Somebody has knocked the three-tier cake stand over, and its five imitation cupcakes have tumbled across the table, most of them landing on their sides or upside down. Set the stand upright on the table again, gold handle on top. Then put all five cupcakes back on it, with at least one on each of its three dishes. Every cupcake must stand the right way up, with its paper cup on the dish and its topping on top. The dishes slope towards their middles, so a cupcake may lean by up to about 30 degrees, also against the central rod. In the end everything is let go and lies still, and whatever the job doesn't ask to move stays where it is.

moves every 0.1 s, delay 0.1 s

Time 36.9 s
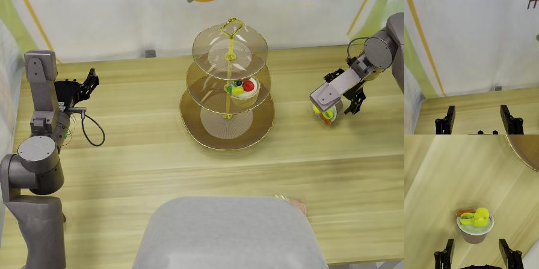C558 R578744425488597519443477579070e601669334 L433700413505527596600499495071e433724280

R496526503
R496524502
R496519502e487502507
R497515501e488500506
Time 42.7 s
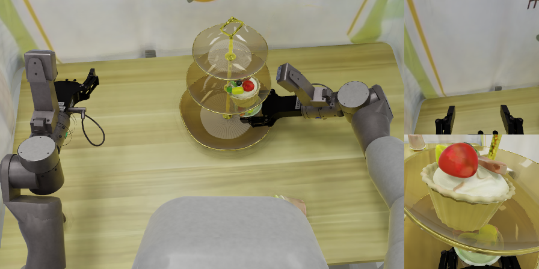C558 R524750423413544522521492597053e585689334 L433700413505527596600499495071e433724280

hold
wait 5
R500500500500500500518
R500500500500500500518
R501499500500500500516
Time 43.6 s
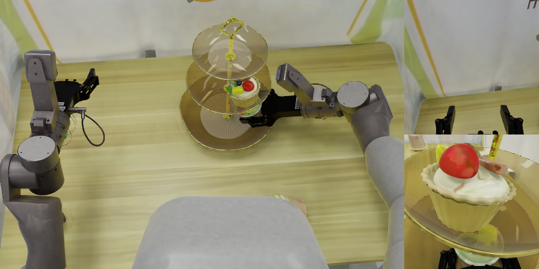C558 R524750423413544522521492597067e585689334 L433700413505527596600499495071e433724280

hold
R507496498
R513494497
R524490495
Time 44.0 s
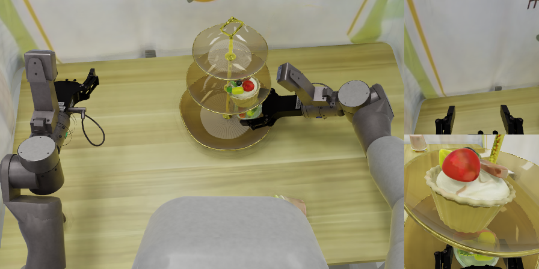C558 R526748422413544522521492598070e588688333 L433700413505527596600499495071e433724280

R530486492
R530486492
R526488493
R526485493
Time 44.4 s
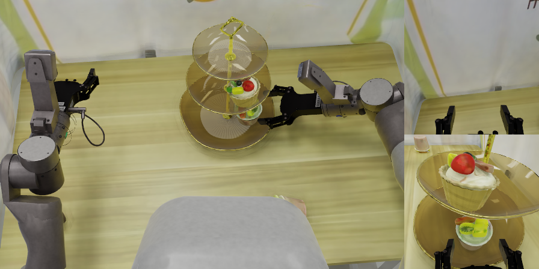C558 R536743419413544522521492598070e598685329 L433700413505527596600499495071e433724280

R529480493
R526477494
R521476495
R512485497
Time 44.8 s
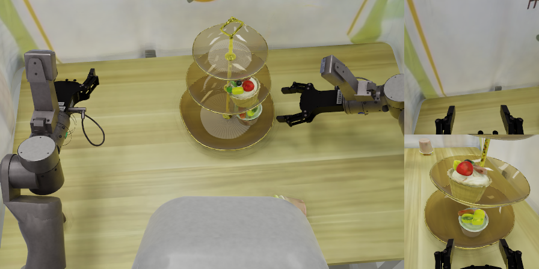C558 R546735417413544522521492598070e605683326 L433700413505527596600499495071e433724280

R505494500
hold
hold
L515497500499504500500
L530494501498508501500
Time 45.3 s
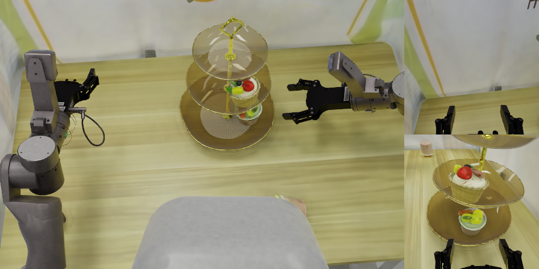C558 R547734417413544522521492597070e607681325 L435701413506528596600499494071e433724281

L527493501499507501500
L527493501500507501500
L533493500499508500500
L538491500498510500500
